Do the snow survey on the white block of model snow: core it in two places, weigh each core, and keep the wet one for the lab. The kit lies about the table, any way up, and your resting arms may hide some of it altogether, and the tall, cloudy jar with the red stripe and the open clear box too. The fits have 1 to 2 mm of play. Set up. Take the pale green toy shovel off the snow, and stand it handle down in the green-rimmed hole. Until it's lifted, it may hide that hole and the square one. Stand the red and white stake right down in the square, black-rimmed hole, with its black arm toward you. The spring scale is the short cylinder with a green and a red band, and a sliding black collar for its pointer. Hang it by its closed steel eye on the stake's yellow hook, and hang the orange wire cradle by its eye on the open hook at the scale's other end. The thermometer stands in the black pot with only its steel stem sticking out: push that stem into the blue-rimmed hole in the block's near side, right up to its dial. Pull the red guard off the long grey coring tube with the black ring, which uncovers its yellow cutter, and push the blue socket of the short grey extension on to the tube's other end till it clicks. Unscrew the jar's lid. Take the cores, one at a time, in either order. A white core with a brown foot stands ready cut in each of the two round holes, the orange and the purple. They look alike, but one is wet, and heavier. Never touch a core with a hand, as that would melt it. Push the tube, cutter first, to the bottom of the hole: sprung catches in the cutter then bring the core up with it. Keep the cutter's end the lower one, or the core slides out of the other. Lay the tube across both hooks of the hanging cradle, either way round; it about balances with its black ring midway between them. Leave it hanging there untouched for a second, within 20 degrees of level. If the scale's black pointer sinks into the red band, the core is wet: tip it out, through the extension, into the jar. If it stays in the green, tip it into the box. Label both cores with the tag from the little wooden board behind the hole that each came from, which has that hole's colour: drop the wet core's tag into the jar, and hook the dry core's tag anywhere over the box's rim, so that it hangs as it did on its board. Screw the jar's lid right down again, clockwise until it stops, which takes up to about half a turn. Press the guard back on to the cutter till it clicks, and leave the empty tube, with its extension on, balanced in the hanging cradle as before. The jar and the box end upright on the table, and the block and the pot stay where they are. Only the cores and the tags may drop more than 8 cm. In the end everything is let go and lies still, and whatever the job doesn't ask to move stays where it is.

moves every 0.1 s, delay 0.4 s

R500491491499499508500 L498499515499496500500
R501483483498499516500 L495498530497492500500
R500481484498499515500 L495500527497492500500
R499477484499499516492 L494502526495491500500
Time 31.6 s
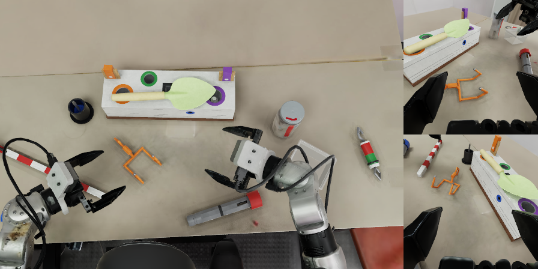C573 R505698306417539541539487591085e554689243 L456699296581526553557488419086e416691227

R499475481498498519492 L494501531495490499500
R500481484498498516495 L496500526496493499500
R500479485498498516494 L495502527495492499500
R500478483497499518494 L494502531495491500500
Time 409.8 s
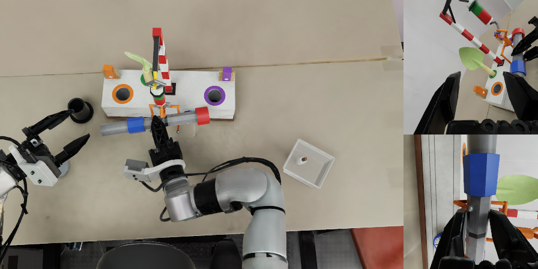C573 R474703323467512594500401513025e521669280 L445673312577509563535576446052e409680238

R501508500
R502505500
R502503500
R502503500
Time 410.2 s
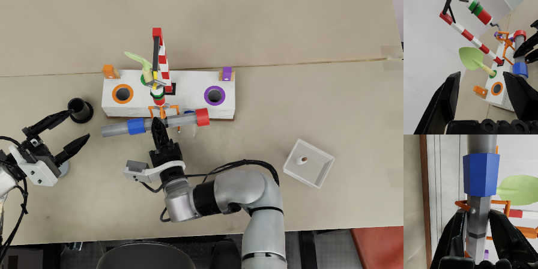C573 R474705323467512594500401512025e520671280 L445673312577509563535576446052e409680238

R502503500
R502503500
R502503500
R502503500
R502503500
R502502500
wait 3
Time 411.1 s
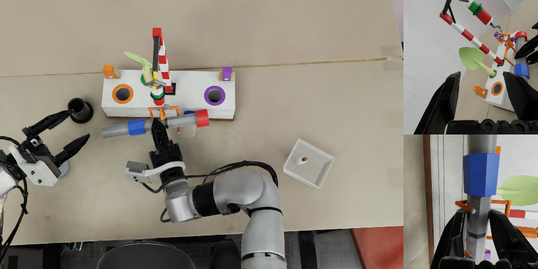C573 R474706323467512594500401512025e520672279 L445673312577509563535576446052e409680238

hold
R500501500500500500532
R500501500500500500532
R500500500500500500526
R499499500500500500507
hold
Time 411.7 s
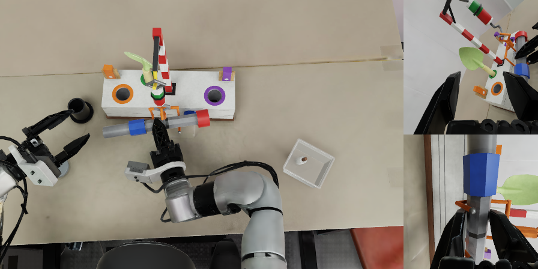C573 R474707323467512594499401512028e520672279 L445673312577509563535576446052e409680238

hold
hold
hold
hold
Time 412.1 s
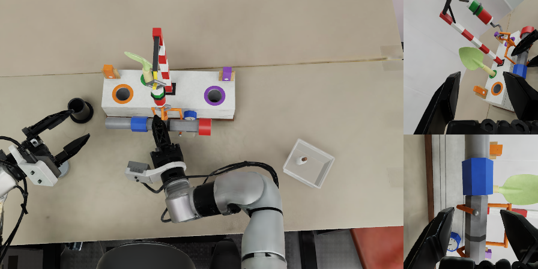C573 R474707323467512594499401513056e520672279 L445673312577509563535576446052e409680238

hold
hold
R502499493
R504499487
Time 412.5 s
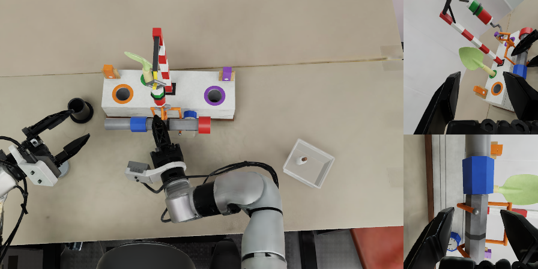C573 R474707323467512594499401512056e520672279 L445673312577509563535576446052e409680238

R506498485
R505499490
R504499492
R504500492
R505501491
R505500491
